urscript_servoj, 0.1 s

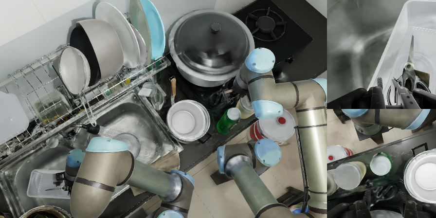R joints 63 -131 115 -79 -93 -8, 248 -241 339, 5 -7 -100, 31 95 -6, 48. L joints -50 -126 -128 -2 118 153, 399 576 -65, -13 50 -86, 93 -24 -28, 18. Camera 75 230 1264, 29 -20 -93, -57 -82 0
servoj([1.0968, -2.2868, 2.0029, -1.3712, -1.6244, -0.1461]) # right
rq_move(115) # right
servoj([-0.8656, -2.1960, -2.2344, -0.0327, 2.0584, 2.6649]) # left
rq_move(203) # left

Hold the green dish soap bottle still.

servoj([0.9625, -2.3311, 2.0903, -1.2822, -1.6025, -0.2348]) # right
rq_move(116) # right
rq_move(204) # left
